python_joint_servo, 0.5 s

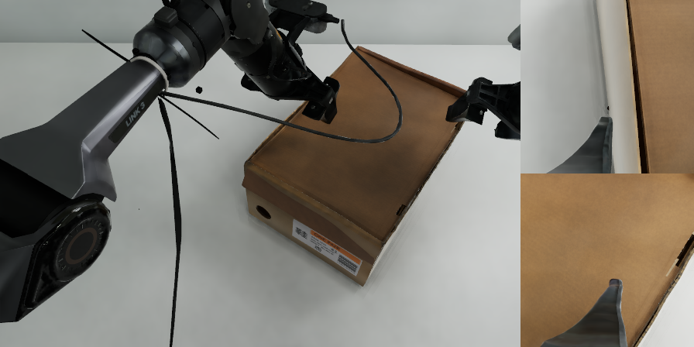R joints -6 97 -72 34 38 -17, 447 -273 166, 54 24 -81, -8 -94 -33, 74. L joints -33 131 -134 -15 64 13, 480 -36 164, 29 -45 -84, -66 -73 16, 83. Camera 34 32 581, 61 -2 -79, 0 -100 2
right.servo_j([-0.098, 1.687, -1.257, 0.594, 0.669, -0.300])
right.gripper.move(0.074)
left.servo_j([-0.584, 2.290, -2.331, -0.265, 1.122, 0.229])
left.gripper.move(0.083)

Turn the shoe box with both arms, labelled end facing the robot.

right.servo_j([-0.003, 1.667, -1.261, 0.455, 0.700, 0.237])
right.gripper.move(0.079)
left.servo_j([-0.579, 2.349, -2.373, -0.272, 1.174, 0.229])
